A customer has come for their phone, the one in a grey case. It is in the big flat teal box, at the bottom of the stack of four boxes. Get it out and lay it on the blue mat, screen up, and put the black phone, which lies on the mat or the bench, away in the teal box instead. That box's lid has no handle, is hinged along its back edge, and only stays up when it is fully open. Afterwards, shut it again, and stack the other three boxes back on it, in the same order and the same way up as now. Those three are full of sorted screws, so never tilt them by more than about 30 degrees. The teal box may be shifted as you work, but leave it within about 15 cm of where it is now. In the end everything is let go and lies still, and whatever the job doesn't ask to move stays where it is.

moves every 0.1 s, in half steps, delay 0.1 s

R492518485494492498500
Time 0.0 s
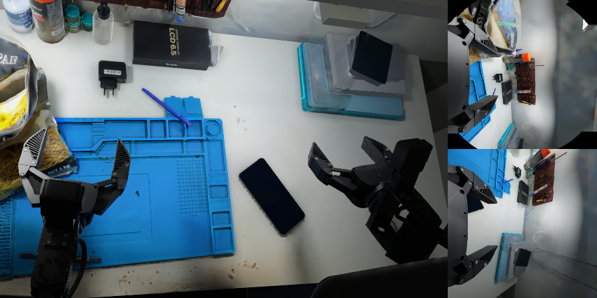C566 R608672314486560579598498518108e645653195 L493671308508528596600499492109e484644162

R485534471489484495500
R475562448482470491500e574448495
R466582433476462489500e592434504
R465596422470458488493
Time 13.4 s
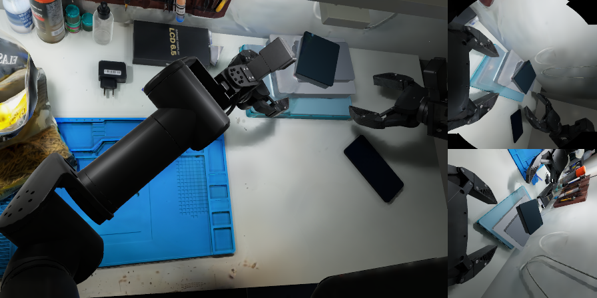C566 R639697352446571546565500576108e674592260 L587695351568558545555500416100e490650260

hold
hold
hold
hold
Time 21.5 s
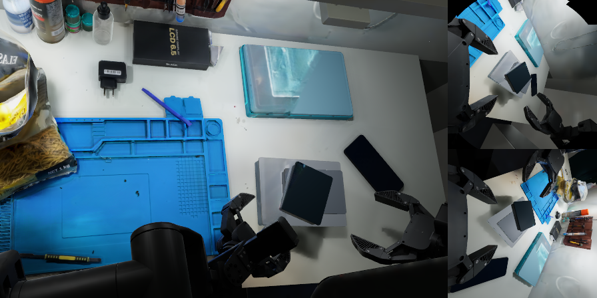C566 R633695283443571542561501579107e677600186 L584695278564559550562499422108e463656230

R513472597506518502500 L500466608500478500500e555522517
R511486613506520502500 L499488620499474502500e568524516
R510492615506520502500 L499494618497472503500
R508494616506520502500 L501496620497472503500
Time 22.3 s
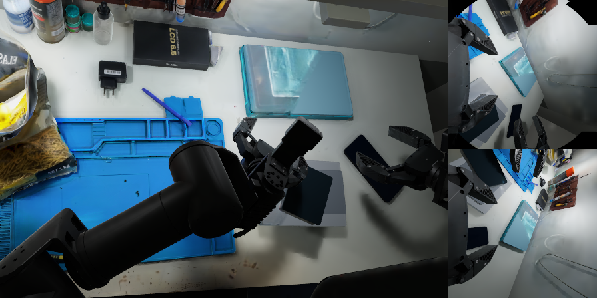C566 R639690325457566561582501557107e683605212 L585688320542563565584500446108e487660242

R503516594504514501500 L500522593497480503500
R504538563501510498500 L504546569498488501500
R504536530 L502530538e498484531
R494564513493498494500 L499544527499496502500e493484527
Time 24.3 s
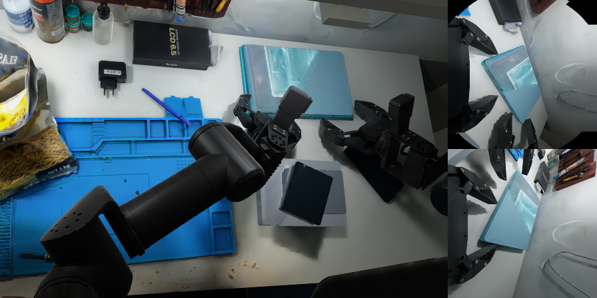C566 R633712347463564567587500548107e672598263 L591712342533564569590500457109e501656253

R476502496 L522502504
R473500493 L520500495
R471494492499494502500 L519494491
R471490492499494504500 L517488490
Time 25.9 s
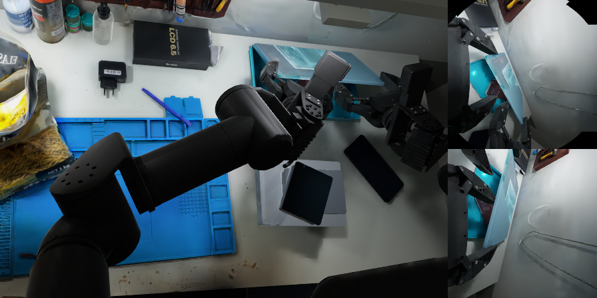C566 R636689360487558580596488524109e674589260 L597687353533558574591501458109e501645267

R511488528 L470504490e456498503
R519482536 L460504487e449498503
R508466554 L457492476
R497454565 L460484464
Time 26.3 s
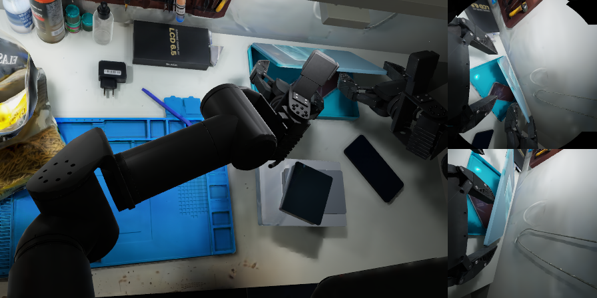C566 R638687365485558580596489525108e673588262 L591687351534558574591500458109e494645267

R490452574 L462482457
R492460576 L460480458
R494474569 L463482461
R494486559 L464484463
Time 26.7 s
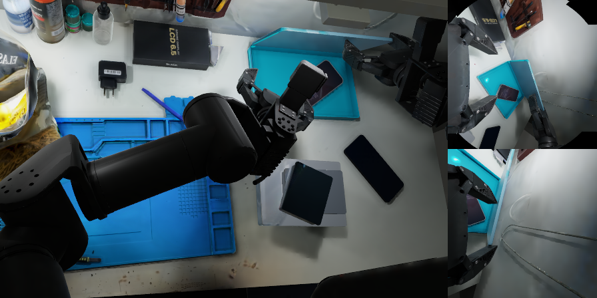C566 R637679380485557581596489525108e668585268 L583683343534558574590501457109e485646264

R495496540 L479492478
R496498530 L491498494
R498502516 Le493494504
R498502506 Le492494506
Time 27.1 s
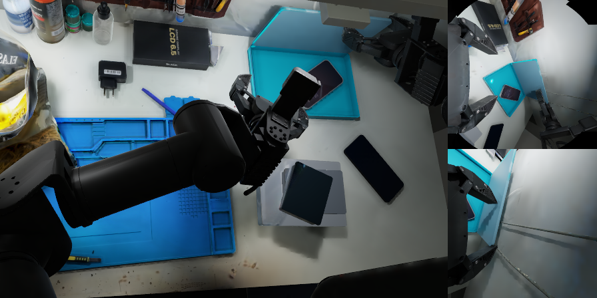C566 R636677388485557581596489526108e664585273 L580681340535558574590500457109e480647262

hold
hold
hold
R501502480498508501500 L472494495502496499500
R502502461493516502500 L446488492504494499500
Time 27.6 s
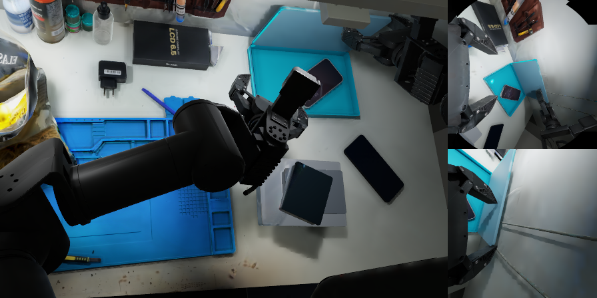C566 R636678387486557581596489524108e664585273 L579681340534557575591501458109e478646262

R499506435489528503500 L407482485507488498500
R499506421486536505500 L381470480511484497500
R478520428485540508500 L368470475511482497500
R469528446487544511500 L371470473511482497500e410490420
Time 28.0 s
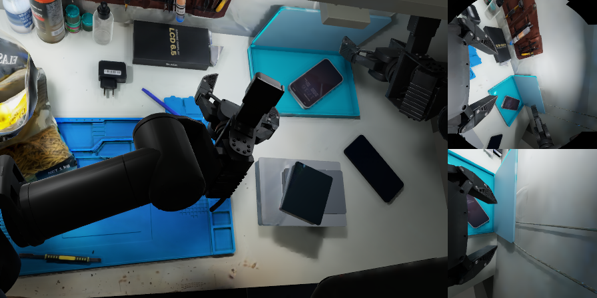C566 R637680374504564577600492502108e667584270 L559677337528552581594502466109e464645253

R452544456487544511500 L370472475511482497500e415484415
R451554460484544512500 L371474473509482496500
R448556463484546512495 L370472475509484498500
R453554467485546510495 L370470475511484499500
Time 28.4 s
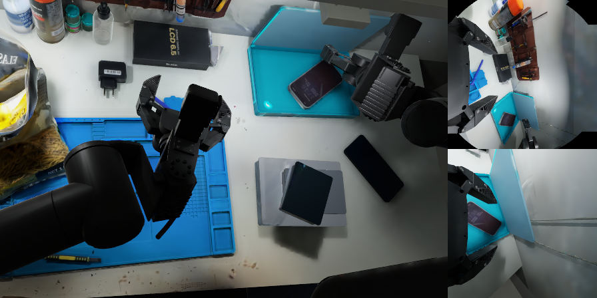C566 R630688366523572565595499468108e660589276 L532671332518545588598502479109e446639237

R457550474487546511493 L368470475511482499500
R468544481486548513495 L371474473509482498500e437422421
R476540489486548513495 L370474475511484499500e443410429
R481536495486548513500 L369474473511482497500
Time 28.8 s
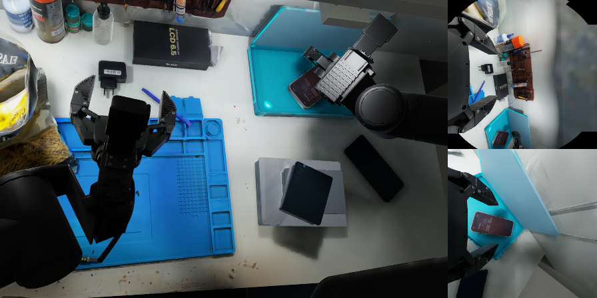C566 R624697360537581546578501437101e649597285 L506664328507537593600502491109e431624223

R486524498492532508500 L369478473509482498500
R491512502497516503500 L371478473509484498500
R498506499498506501500 L368476475508484500500
L367480472508482500500
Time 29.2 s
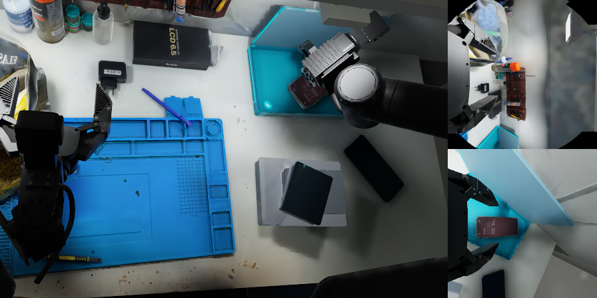C566 R621701360541585534563501423099e641601288 L479657323496529596600500504109e424602215

L420492482504490501500
L474506491
L499504498
hold
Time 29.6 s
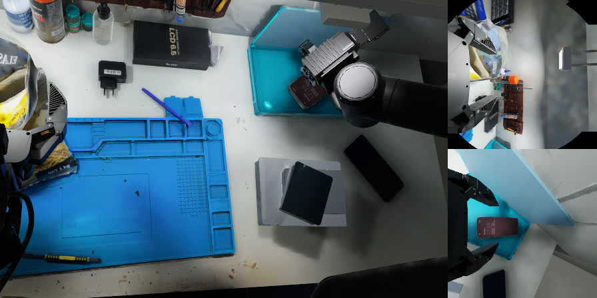C566 R621701360541585534563501423099e641602288 L466655320491526596600500510109e423590215

hold
R509516505
R517532513
R514550508
R506558502
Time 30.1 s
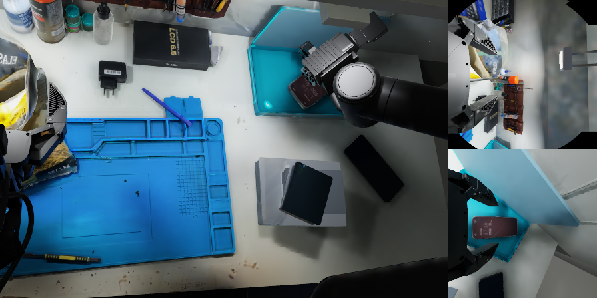C566 R623705362541585534563501423099e640604288 L466656320491526596600500510109e423591215

R499554496
R499544498
R498524499500500500460
R498508499500500500460
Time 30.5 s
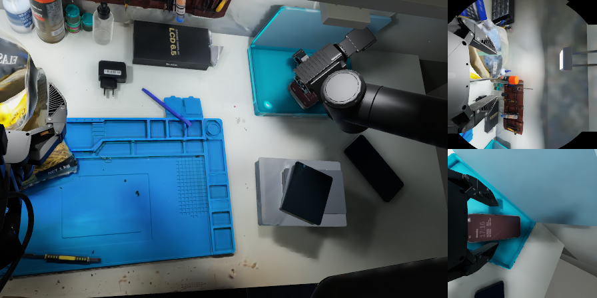C566 R624714362541585534563500422096e637609288 L466656320490526596600500510109e423591215

R498500501500500500462
R498500501500500500479
R499500502500500500482
R500500500500500500482
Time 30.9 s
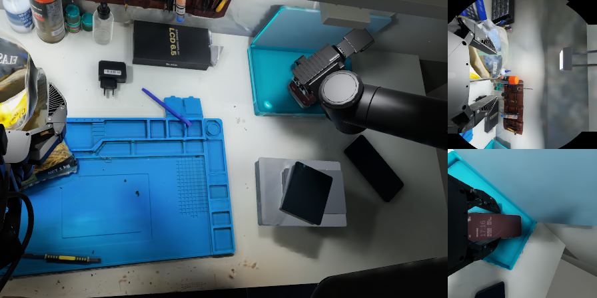C566 R623715361541585533563500422074e637610288 L466656320490526596600500510109e423590215

R500500500500500500482
R500482500
R500466500
R498450499
R493446496
R480444482
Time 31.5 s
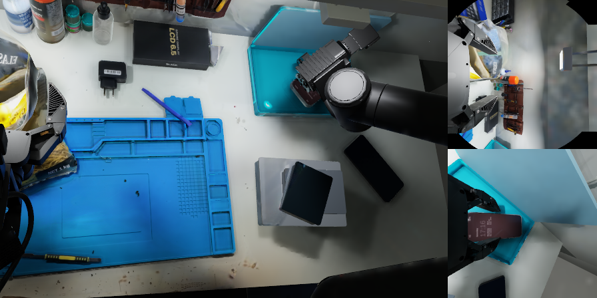C566 R623709360541585532563499422074e639606288 L466656320490526596600500510109e423590215

R472440472
R480462482
R494484498
R503496503
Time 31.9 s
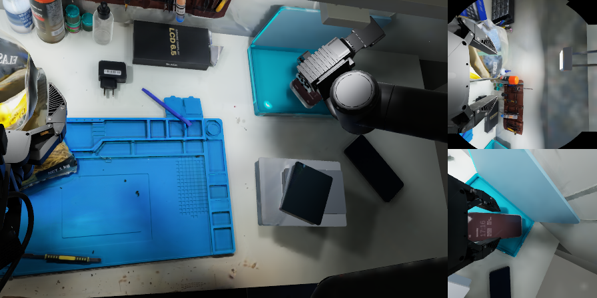C566 R618701356541585533563500422074e642602288 L466656320490526596600500510109e423590215

R503496503
R501496502
hold
Re505508497
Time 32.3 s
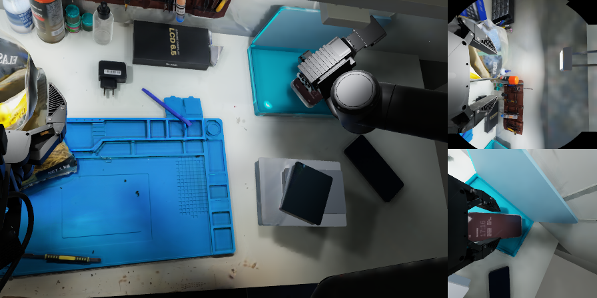C566 R619700356541585533563500422074e642602288 L466656320490526596600500510109e423590215

Re505508497
R499504498
hold
hold
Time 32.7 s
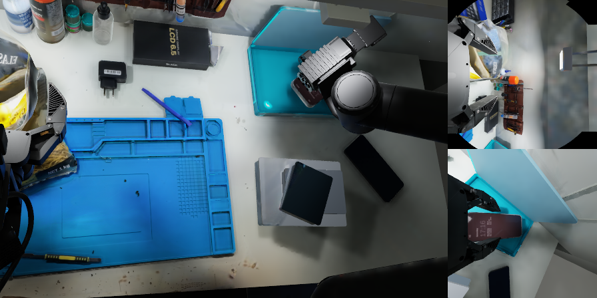C566 R619700356541585533563500422074e642602287 L466656320490526596600500510109e423590215

hold
hold
hold
hold
hold
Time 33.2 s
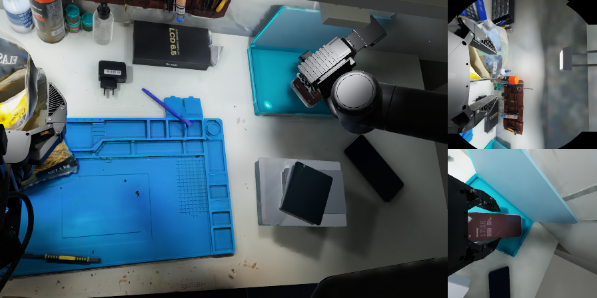C566 R619700356541585533563500422074e642602287 L466656320490526596600500510109e423590215

R481498487500492500490
R462498473500482500490
R431498450500466500490
R413496437500458500490
R401496428500454500490
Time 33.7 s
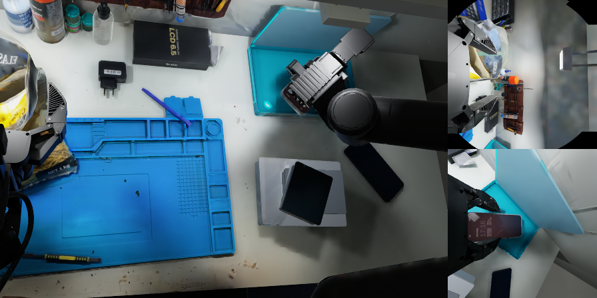C566 R609700350535585540575501434074e643601287 L466656320490526596600500510109e423590215

R403494428500456500490
R401496428498454499490
R401496430498454499490
R404496426498454499490
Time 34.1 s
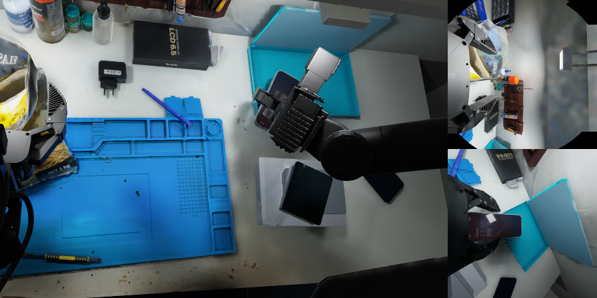C566 R590699336520585549592501461074e642600288 L466656320490526596600500510109e423590215

R406498425500454500490
R410502420500454500490
R413506416498454499490
R416508411498454499490
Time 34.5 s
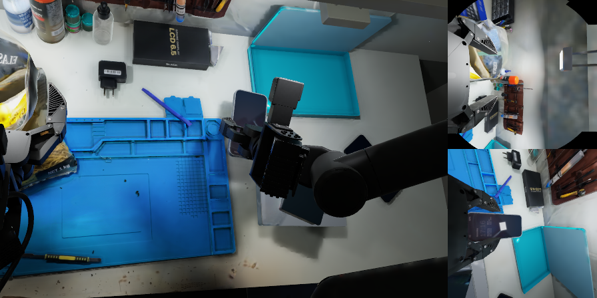C566 R571699321504584553600501492074e636599290 L466656320490526596600500510109e423590215

R418510412498454499490
R420514406498454499490
R420516406500454500490
R423518400498454499490
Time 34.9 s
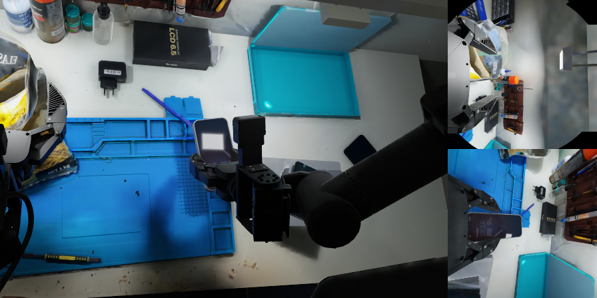C566 R555700305486584552597501524074e627600293 L466656320490526596600500510109e423590215

R423518400499454498490
R430522413498458499490
R440530424498464499490e471544494
R468550456499480498490e495564486
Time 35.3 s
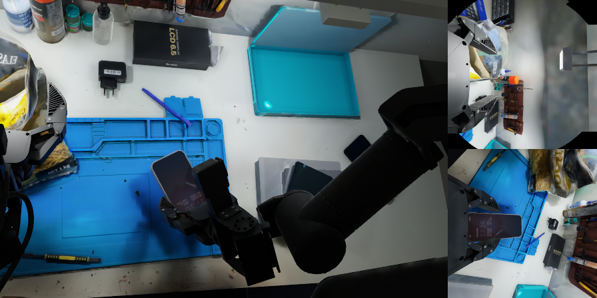C566 R540704288472584545585500553074e616604294 L466656320490526596600500510109e423590215

R485568477498494499490
R498554491
R501536490e514540485
R499516496498498501519e524530488
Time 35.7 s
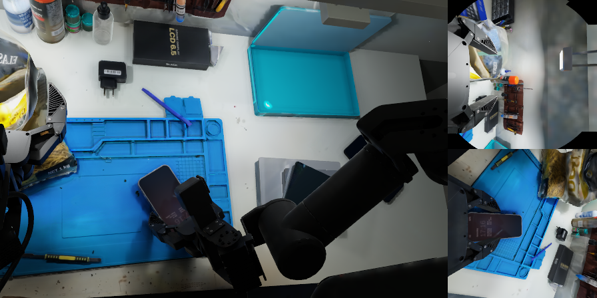C566 R537714284470585544582499558074e615614292 L466656320490526596600500510109e423590215

R503508497498502501519
R499500498500500500516
R499502496500500500507
hold
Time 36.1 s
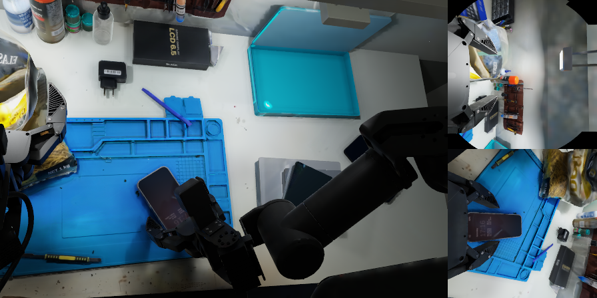C566 R537715284469585544582500558091e618617290 L466656320490526596600500510109e423590215

hold
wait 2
R504466499
R508432500
R542422522
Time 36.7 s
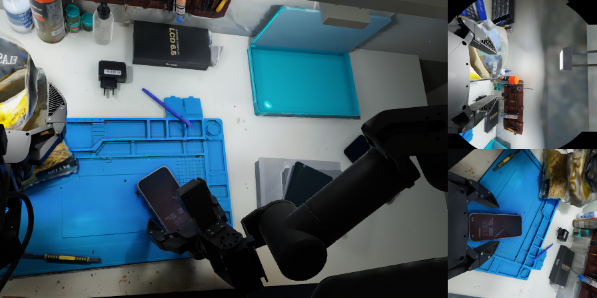C566 R537711283470585543582500558092e620614291 L466656320490526596600500510109e423590215

R581432537502496501500e609430494
R609440548e637420475
R615440548
R617442548502498501505
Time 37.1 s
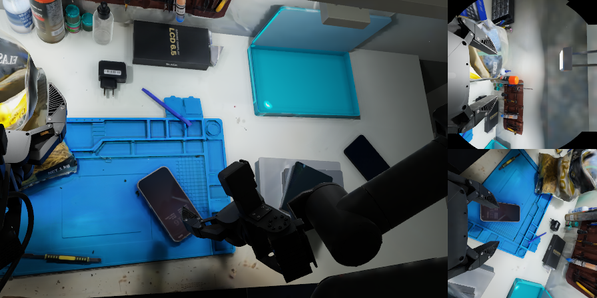C566 R553699289468585542580500560092e639601288 L466656320490526596600500510109e423590215

R619444549502498501505
R622452548504500501505
R622458546
R628472539502500501500
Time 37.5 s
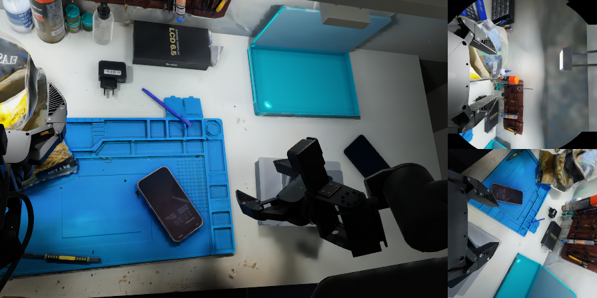C566 R577690296466585541578501562097e665587270 L466656320490526596600500510109e423590215

R629478537504498501500
R633486536
R631488538503502503500
R623488542505502505500
